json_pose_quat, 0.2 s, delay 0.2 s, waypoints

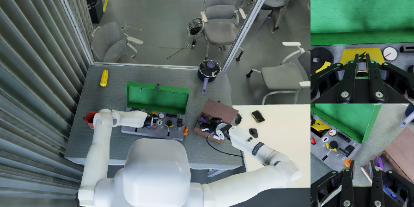R 416 -293 248, 56 32 -76, 50 -87 0, 34. L 507 36 118, 59 -7 -80, -13 -99 -1, 17. Camera -22 -19 1273, 47 2 -88, 5 -100 1
{"right": {"position": [0.416, -0.293, 0.248], "rotation": [0.087, -0.907, -0.243, -0.333], "gripper": 0.034}, "left": {"position": [0.507, 0.036, 0.118], "rotation": [0.017, 0.947, -0.062, 0.315], "gripper": 0.017}}

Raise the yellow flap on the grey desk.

{"right": {"gripper": 0.033}, "left": {"position": [0.529, 0.033, 0.130], "rotation": [0.019, 0.945, -0.061, 0.321], "gripper": 0.010}}
